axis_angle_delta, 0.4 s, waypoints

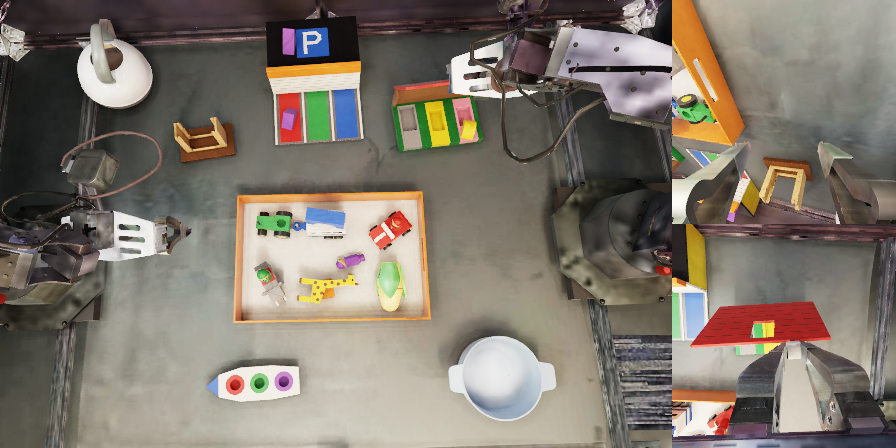R 222 -234 162, 45 2 -89, 8 -100 1, 14. L 40 255 82, 34 -31 -88, 16 95 -28, 62. Camera -108 -17 725, 22 1 -98, -4 -100 -2

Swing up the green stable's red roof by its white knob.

right position: 3.5 0.4 1.8; rotation: 0.02 1.00 -0.05 9.1; gripper: 0.9
left position: 0.0 0.0 0.0
